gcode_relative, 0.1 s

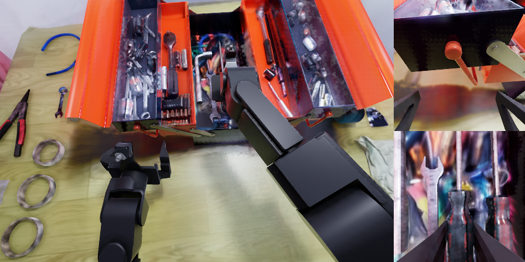R 631 6 70, 45 2 -89, 5 -100 0, 33. L 444 227 106, 93 0 -37, -1 -100 -1, 99. Camera 289 93 556, 40 0 -92, 1 -100 0

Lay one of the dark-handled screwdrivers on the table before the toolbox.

T1 G91 G1 X-2.1 Y2.4 Z13.2 A0.3 B-0.8 C0.7 S19.6
